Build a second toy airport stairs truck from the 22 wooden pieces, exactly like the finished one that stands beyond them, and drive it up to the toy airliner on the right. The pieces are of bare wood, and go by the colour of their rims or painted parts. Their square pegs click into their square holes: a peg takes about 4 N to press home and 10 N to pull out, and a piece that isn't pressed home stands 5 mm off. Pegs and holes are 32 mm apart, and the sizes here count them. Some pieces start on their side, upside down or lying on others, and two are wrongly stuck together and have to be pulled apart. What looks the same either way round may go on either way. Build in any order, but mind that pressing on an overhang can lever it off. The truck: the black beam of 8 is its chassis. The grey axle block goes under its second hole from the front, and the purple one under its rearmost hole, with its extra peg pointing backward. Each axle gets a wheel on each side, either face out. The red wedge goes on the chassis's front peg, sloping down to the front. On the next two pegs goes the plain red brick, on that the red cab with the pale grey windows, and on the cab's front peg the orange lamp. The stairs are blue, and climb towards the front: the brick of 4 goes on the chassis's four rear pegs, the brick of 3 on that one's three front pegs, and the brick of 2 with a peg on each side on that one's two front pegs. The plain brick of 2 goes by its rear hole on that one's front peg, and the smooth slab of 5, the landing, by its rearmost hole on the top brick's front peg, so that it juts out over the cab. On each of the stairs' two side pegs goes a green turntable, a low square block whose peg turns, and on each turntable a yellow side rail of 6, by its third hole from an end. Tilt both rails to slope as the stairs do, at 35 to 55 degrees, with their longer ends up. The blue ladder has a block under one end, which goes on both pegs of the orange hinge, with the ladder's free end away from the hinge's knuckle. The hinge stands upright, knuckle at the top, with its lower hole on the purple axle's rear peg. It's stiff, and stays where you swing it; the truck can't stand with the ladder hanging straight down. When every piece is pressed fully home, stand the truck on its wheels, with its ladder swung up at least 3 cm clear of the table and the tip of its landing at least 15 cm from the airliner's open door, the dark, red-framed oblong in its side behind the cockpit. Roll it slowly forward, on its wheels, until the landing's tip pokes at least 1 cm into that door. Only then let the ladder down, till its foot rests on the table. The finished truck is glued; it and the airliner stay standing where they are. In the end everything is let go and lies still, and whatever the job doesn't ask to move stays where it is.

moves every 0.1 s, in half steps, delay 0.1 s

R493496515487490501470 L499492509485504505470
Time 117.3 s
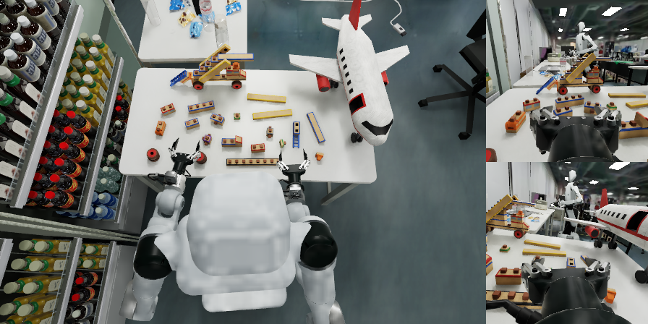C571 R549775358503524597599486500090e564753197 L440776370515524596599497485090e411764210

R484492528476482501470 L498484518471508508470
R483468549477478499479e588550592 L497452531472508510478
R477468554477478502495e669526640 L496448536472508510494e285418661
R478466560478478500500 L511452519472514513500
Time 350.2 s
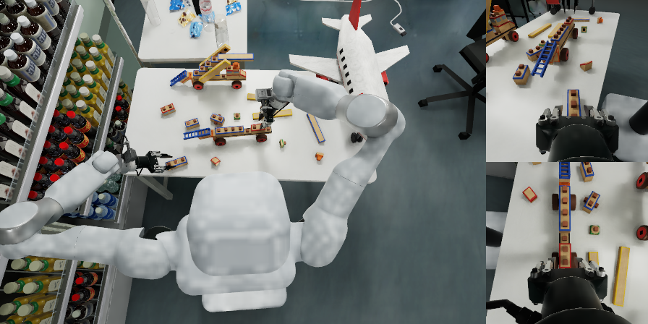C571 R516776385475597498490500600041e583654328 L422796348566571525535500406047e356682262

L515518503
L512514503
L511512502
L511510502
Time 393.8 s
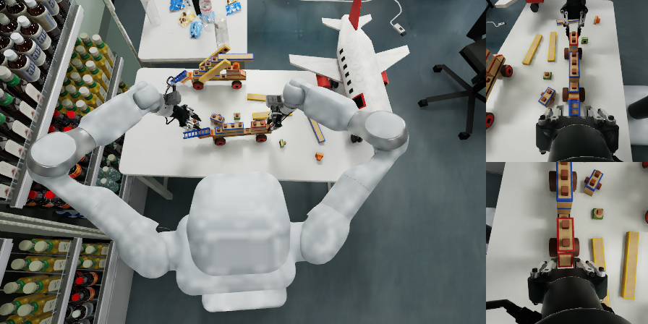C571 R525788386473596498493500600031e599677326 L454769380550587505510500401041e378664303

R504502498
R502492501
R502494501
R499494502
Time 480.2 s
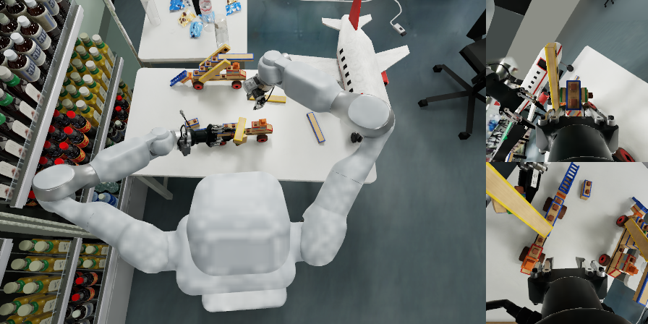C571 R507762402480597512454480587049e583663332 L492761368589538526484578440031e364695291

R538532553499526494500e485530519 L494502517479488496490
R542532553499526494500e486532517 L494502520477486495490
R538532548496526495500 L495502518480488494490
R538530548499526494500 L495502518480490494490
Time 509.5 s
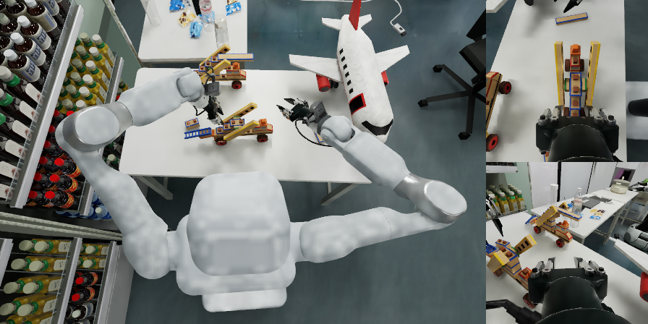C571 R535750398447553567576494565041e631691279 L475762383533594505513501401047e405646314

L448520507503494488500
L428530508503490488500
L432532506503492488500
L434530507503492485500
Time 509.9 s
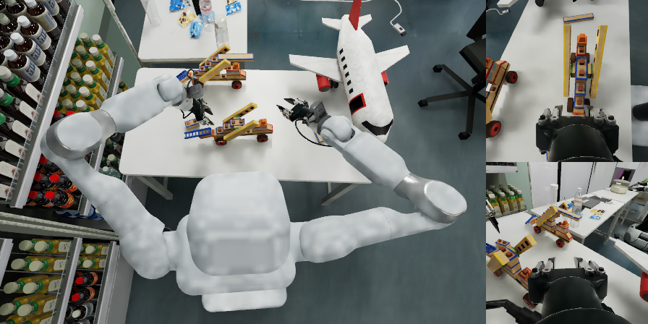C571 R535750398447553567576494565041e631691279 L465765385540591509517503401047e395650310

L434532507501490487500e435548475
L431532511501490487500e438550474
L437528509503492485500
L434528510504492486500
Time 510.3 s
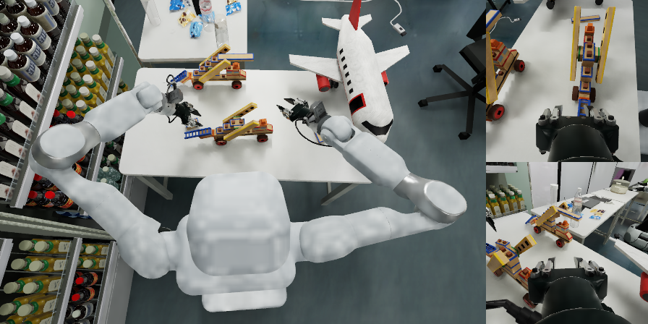C571 R535750398447553567576494565041e631691279 L452771387549586513522503403047e383658305

L431532511501492487500
L431534511501492487500
L430534512501490487500e462552481
L431536511501492487500e464556482
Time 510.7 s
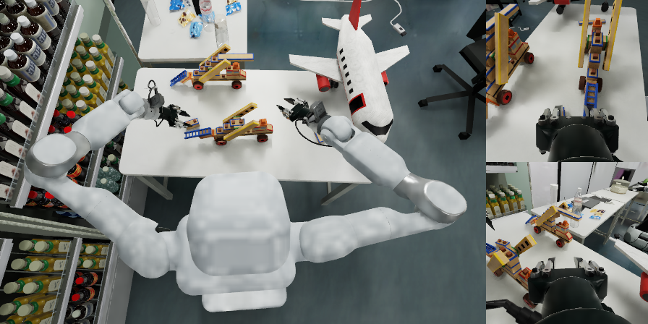C571 R535750398447553567576494565041e631691279 L440777389557581518527502404047e376666301

L439532513501492487500
L448528514502492489500
L459522512501494491500
L477524509500496493500
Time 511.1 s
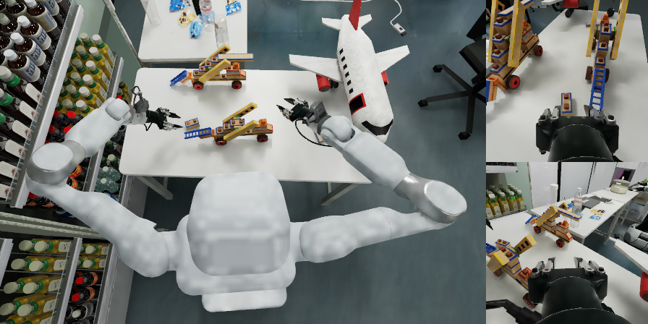C571 R535750398447553567576494565041e631691279 L428783391563575522532501405047e371675299

L491526511500496496500
L496524509500498496500
L499518509
L497516508499498497500
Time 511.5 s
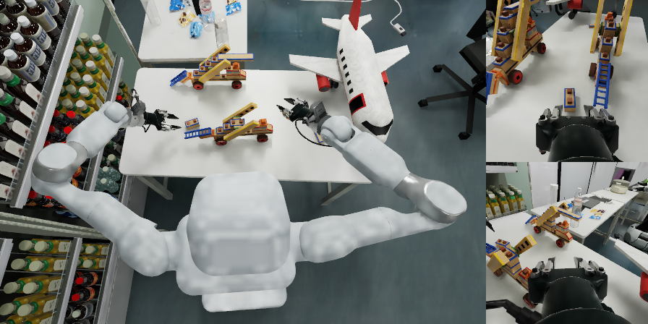C571 R535750398447553567576494565041e631691279 L426787392565573523533500406047e371679300

L500514507
L500514507502498497500
L501514506e497520501
L500512504
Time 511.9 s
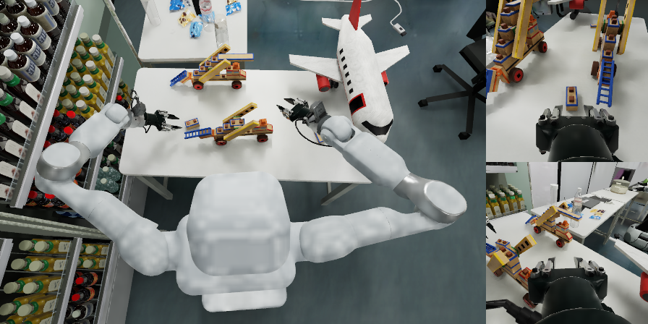C571 R535750398447553567576494565041e631691279 L426790393566571524534500406047e371681302

L498504503
hold
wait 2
L513512509498498499500
L525526513
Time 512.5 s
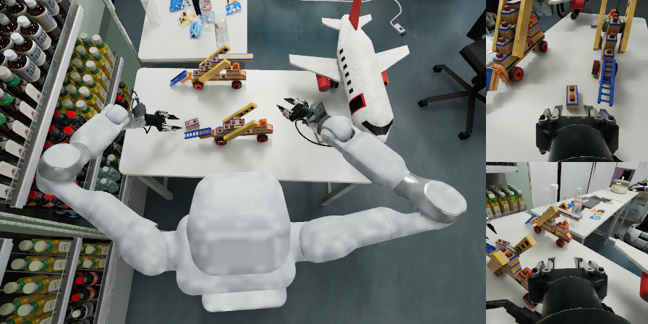C571 R535750398447553567576494565041e631691279 L427791394566571525535500406047e372683302

L522522507
L516518505
L515518510
L522520507
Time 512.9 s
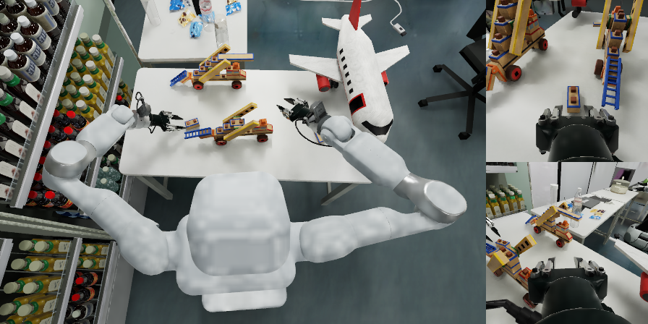C571 R535750398447553567576494565041e631691279 L431796396566571524535499406047e374685305

L517516506
L513512506
L511510505
L511510505
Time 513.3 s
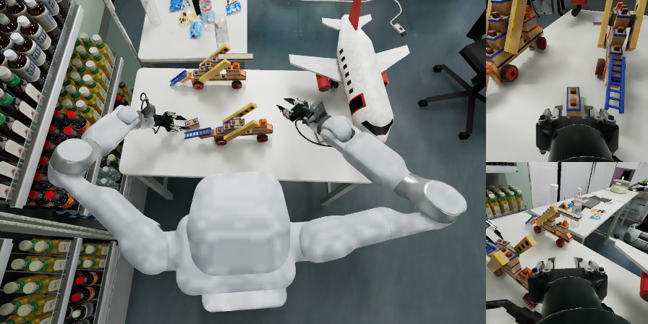C571 R535750398447553567576494565041e631691279 L433799397566571524535499406047e375687308

L511510505
L511510505
L507506504501500498460
L503502502501500498460
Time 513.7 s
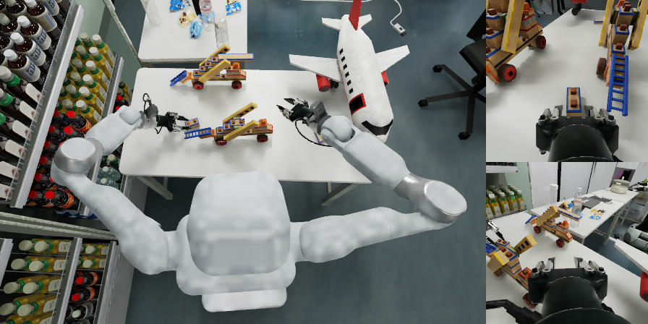C571 R535750398447553567576494565041e631691279 L435800397566571524535499406037e376688309

L500500500500500500463
L500500500500500500470
L500500500500500500470
L500500500500500500470
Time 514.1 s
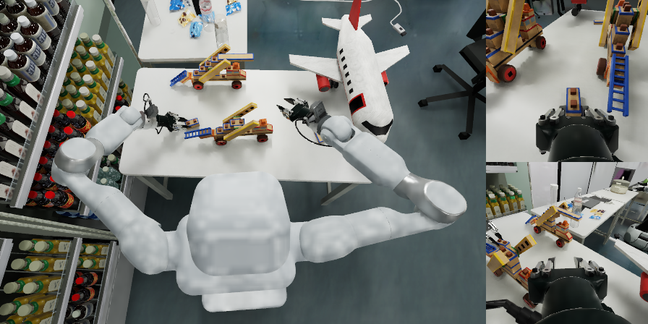C571 R535750398447553567576494565041e631690280 L435800397566571524535500406031e376688309

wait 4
R510508499494488491506 L500478500
R520514499487476482506 L500458500499504502490
R533510512487478482505 L504436498500508504490
R531510515490482486500 L509428494498508506490
R530512512491484487500 L513430491498508503490
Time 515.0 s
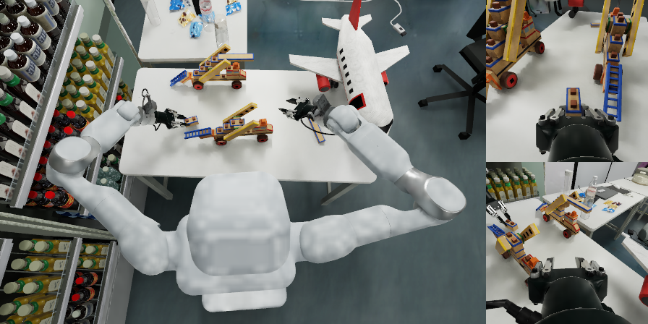C571 R539753397444563553564493576047e630689282 L436792397566572521532499405031e375683307

R530516509491482487500 L516432486498508503490e488470478
R531516508490482489500 L517434480498508506490e486472474
R530516509490482489500 L526428481500510504490
R531516511490482489500 L538440470500510504490
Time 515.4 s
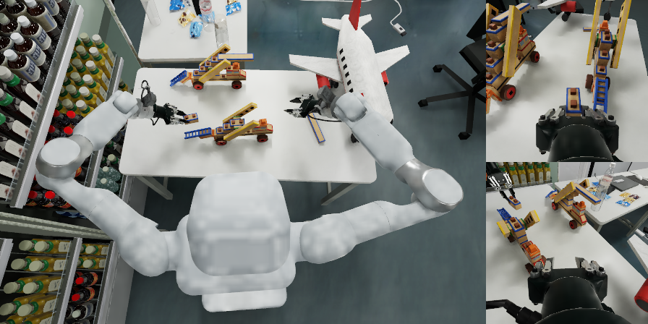C571 R545757397443572539550494586047e628687288 L439777393564575516526498403031e374675303

R530516509490480489500 L545456460500510504490
R532518509490482489500 L547464452498510503490
R532518509492482490500 L549474450498510503490
R531516508491480492500 L551482447498510503490
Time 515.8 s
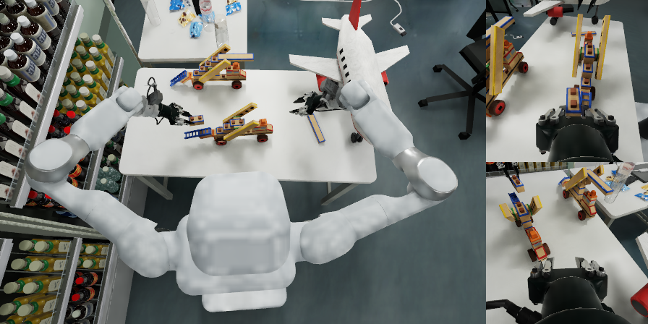C571 R550760397443579525536497593047e625685296 L448769385562578511520498402031e373670299

R531516508489480491500 L553488444497510505490e493496486
R531516511489498491500 L552492445497510505490e492500490
R531518511491516492500 L558492447499510502490
R529518507491520492500 L556496446498510503490
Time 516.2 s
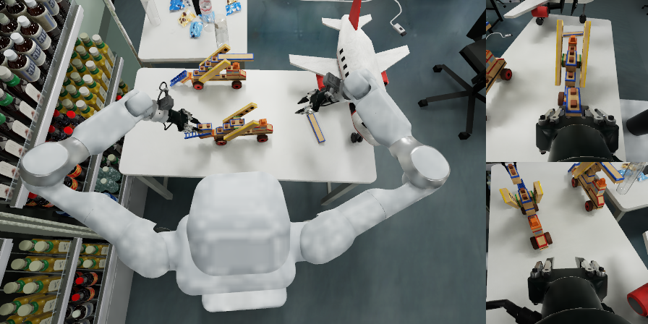C571 R555763398447583517532501595047e622684301 L457768375560580506514496401031e372668298

R527518503491520492500 L556496446498510503490
R525516502491522492500 L556496446498510503490
R523516501490522494500 L555498445498510503490
R525516502491522492500e497484501 L556498446498510503490
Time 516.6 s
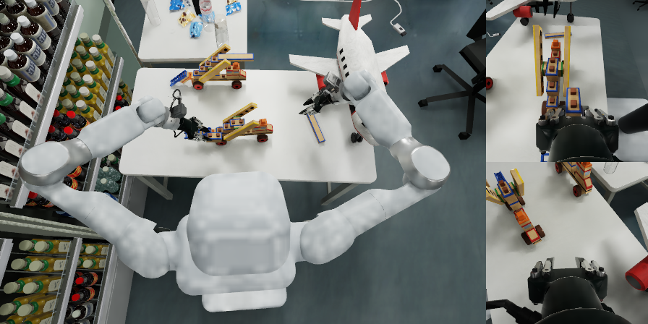C571 R561767399455588519548506588047e622683300 L468768364558581500508495400031e374666299

R527518503491522492500e496482502 L556500446496512502490e509504513
R523518501493520493500 L555500445496512502490e507506514
R523518501493522493500 L555508445498510503490
R524520499493524493500 L556512443498510503490
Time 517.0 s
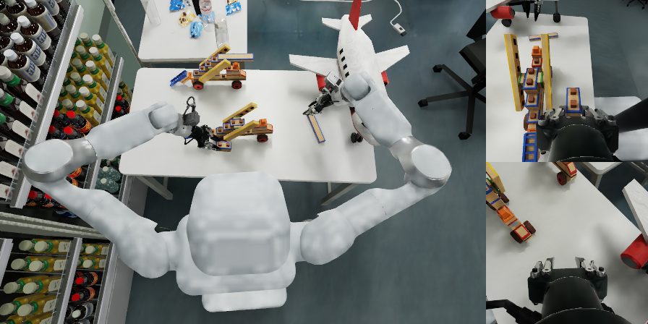C571 R566770400462590520561508579047e621680301 L477768355556583496502493400031e376666301

R528520501492522490500 L553516444495510504490
R535524501493526488500 L531510467496506502490
R541528503491532487500 L510502488
R543532499491534487500e454434527
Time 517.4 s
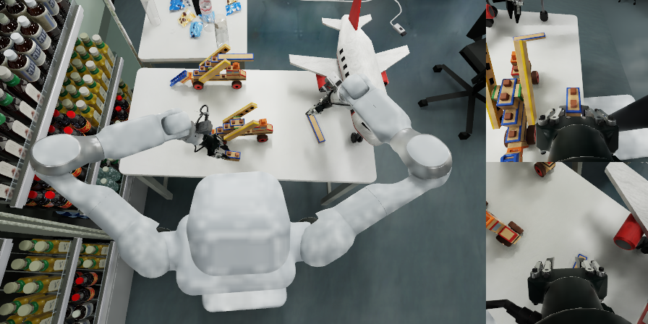C571 R571775400471593522575508565047e617669304 L485771347554584491497491400031e379665305

R544532502494534487500
R540534500494534487500
R530532498495530490500e467474526
R519520500497520493500 Le506488502
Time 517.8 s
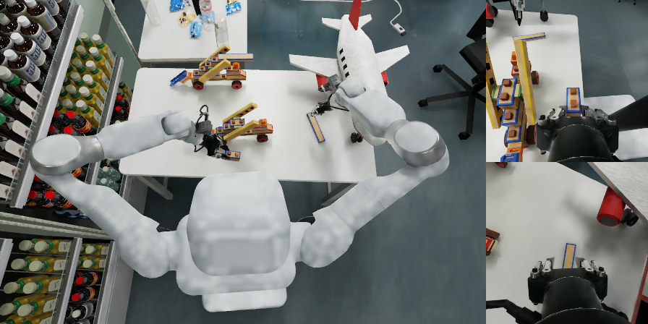C571 R579781401484596524590504544047e610661309 L485771347554584491497491400031e379665305

R512518503499512494500 Le508486503
R504522505498508496500e469486525
R500520504499506497500e460478529
R507516504500506496500
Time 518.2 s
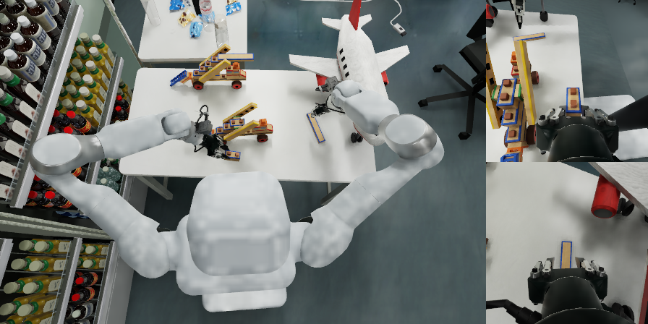C571 R580785402489596524594502535047e605658313 L485770347554584491497491400031e380664305

R508514503499506497500
R501516503498504499500e466486523
R501514506499506497500e456480528
R507510504
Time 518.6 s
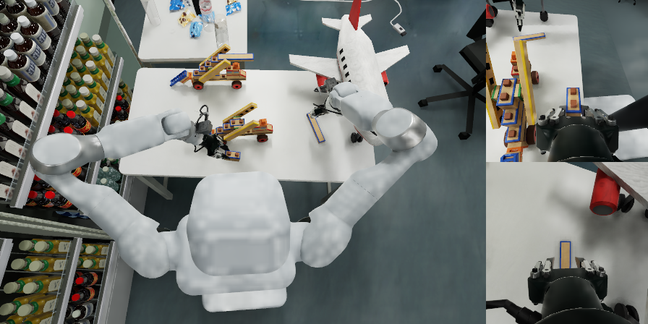C571 R581789402492597524595501530047e599656317 L485770347554584491497491400031e380664305

R505504503
Re488494507
Re490494505
hold
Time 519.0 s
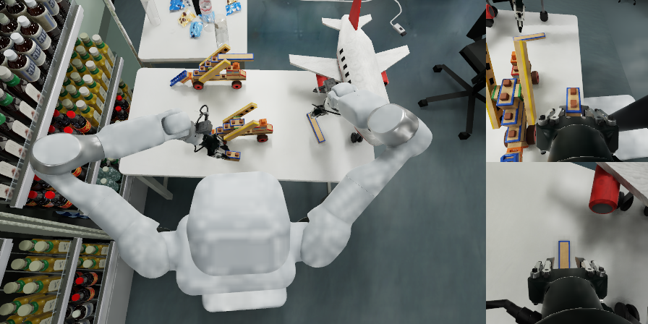C571 R581790402492597524595500530047e596655319 L485770347554584491497491400031e380664305

R501498503
R501498503
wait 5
R498518506
R498536511
R497532505
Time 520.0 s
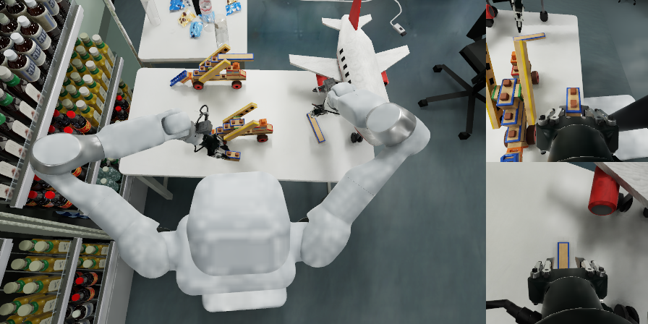C571 R582791404493597525595499530047e595655321 L485770347554584491497491400031e380664305

R495526504e469504525
R495526508e464502527
R502530501
R506526499
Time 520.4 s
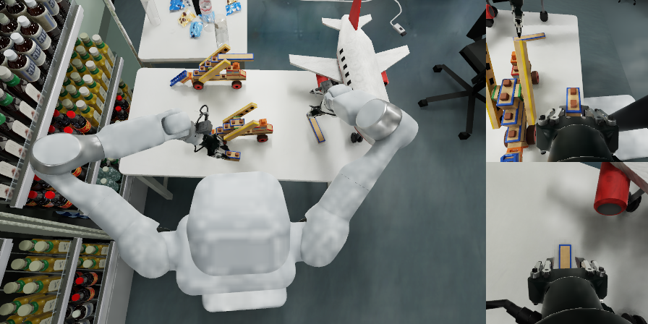C571 R580797405493597525595500530047e590657325 L485770347554584491497491400031e380664305

R499520502
R496516502e478504516
R493516503e472502518
R502518501
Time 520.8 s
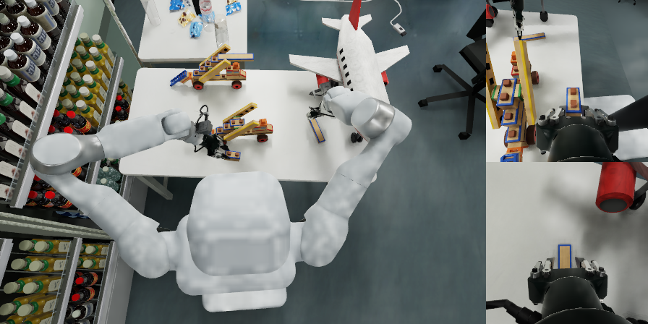C571 R580800406493597525595500530047e587659328 L485770347554584491497491400031e380664305

R503518499
R501510498500500500460
R497504498500500500460
R498504496499500502464
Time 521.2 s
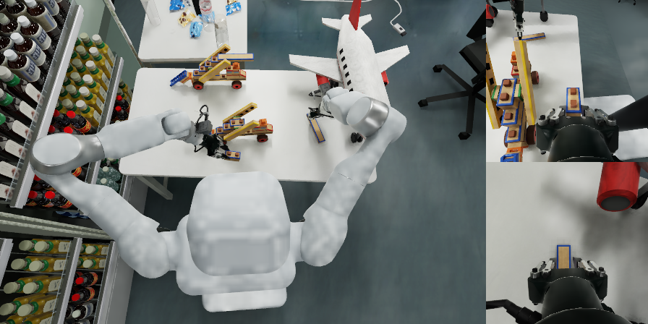C571 R581802407493597525595499530034e586660329 L485770347554584491497491400031e380664305

R498504496499500502470
R498504496500500500470
R500504496500500500470
R498504496
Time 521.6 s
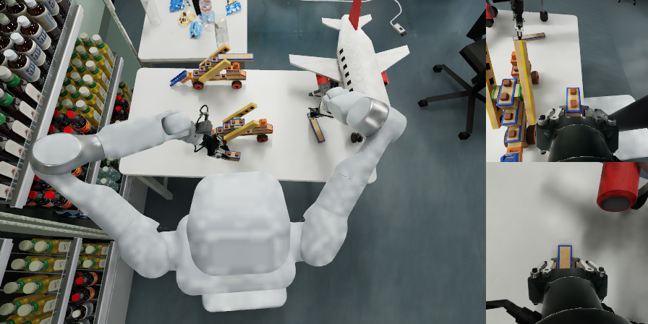C571 R581802407493597525595499530031e586660329 L485770347554584491497491400031e380664305

R498504496
R498502496
R498502496
R498502496
R498502496
R499502497
R499502497
R498502496
R499502497
hold
R499502497
R499502497
R499480497499496502490
R498458496499490502490
R475434487502480504490
R449426472504472505490
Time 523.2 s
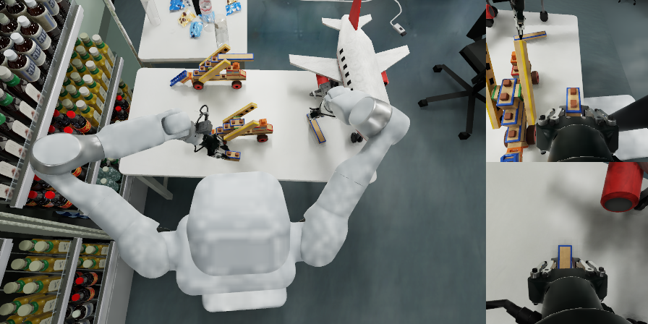C571 R578796404489597523593502538031e587656326 L485770347554584491497491400031e380664305

R440440464504474505490
R446454465502478504490
R448462466502478504490
R469472485503486502490
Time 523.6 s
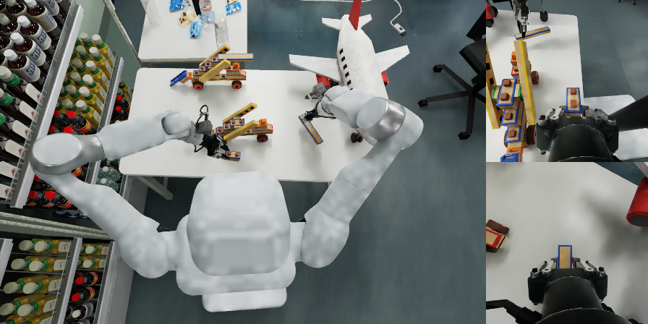C571 R567788396482596521585505552031e587648321 L485770347554584491497491400031e380664305

R468474484503486502490
R460468477503482502490
R447462468502480504490
R469474485503488502490
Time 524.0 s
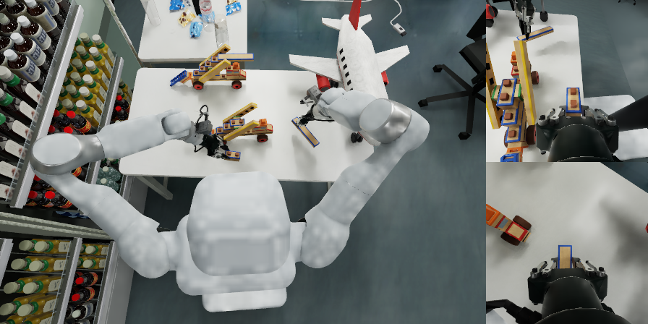C571 R557783389476595519577507563031e587643317 L485770347554584491497491400031e380664305

R466474486503486502490e509488482
R456470476503482502490e510484478
R443462470504480505490
R465474485502486504490
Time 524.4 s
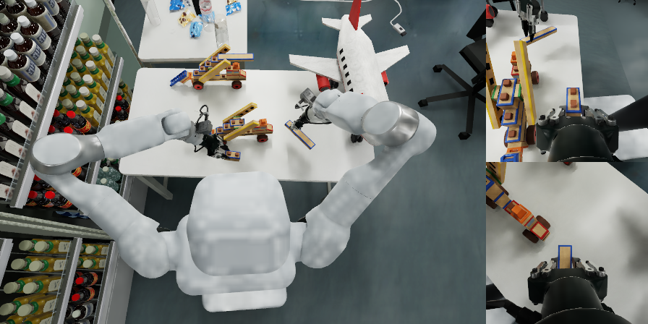C571 R550779384473595517570508571031e588640314 L485770347554584491497491400031e380664305

R466476486502486504490
R456470479505482503490
R443464470504478505490
R463476483503486502490
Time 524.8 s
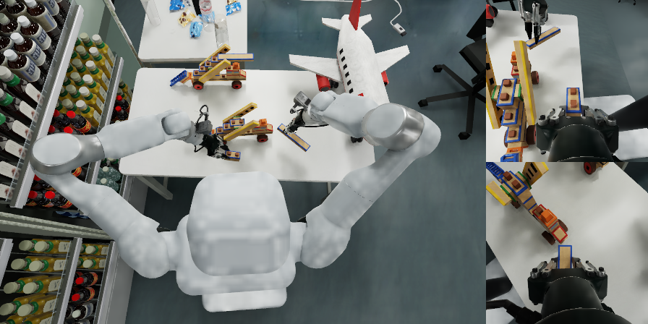C571 R541775377468594514561509579031e588637311 L485770347554584491497491400031e380664305

R466476486503488502490
R456472476505482503490e506490483
R443466470504478505490e507490481
R463476483502488504490
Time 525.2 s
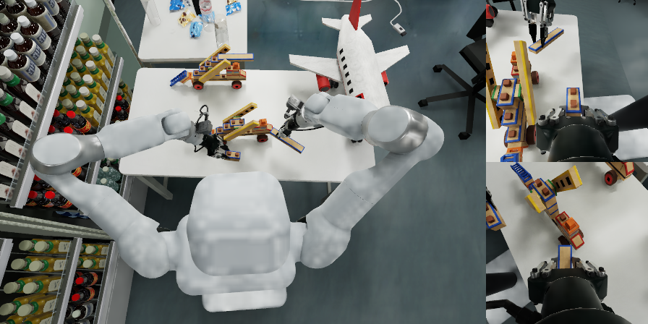C571 R531770370463592509548510587031e587634309 L485770347554584491497491400031e380664305

R466476486503488502490
R456472476503482502490
R441466469504478505490
R464478486505486503490
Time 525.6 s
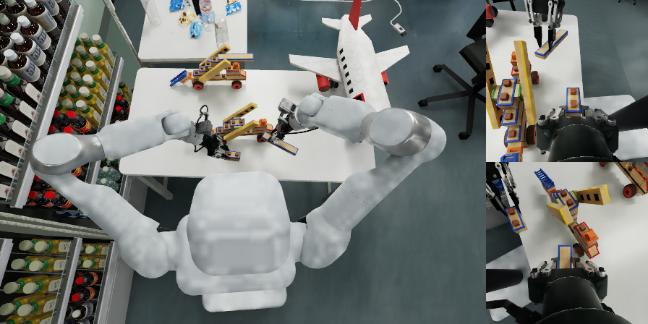C571 R523767365460592506540511591031e587633307 L485770347554584491497491400031e380664305

R466480486503486502490
R456474476503482502490
R441468469505478503490e503494492
R463478483505486503490e509500494
